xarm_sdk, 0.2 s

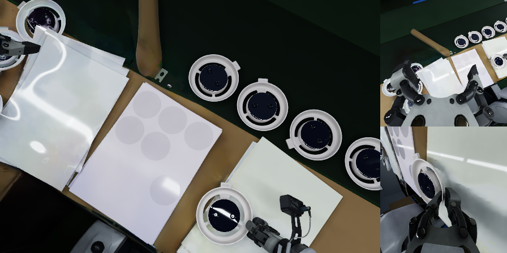R 264 -149 38, 13 67 -73, 14 -74 -66, 6. L 359 443 398, 77 -32 -56, -38 -93 1, 121. Camera 233 14 954, 19 11 -98, 50 -86 0
right.set_servo_cartesian([263.5, -149.0, 37.7, -137.9, -10.9, 1.1])
right.set_gripper_position(42)
left.set_servo_cartesian([359.0, 442.8, 398.5, 178.8, -56.0, -21.2])
left.set_gripper_position(850)

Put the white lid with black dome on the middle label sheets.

right.set_servo_cartesian([264.2, -148.3, 37.6, -138.1, -10.9, 1.2])
right.set_gripper_position(0)
